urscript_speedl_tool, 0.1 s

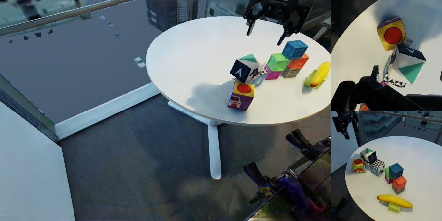R 279 258 471, 0 100 5, -73 -3 69, 88. Camera 526, -5 78 63, 100 6 0

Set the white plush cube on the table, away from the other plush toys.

speedl(in_tool([-0.120, 0.067, 0.187, 0.06, 0.07, 0.55]), a=5)
rq_move(0)
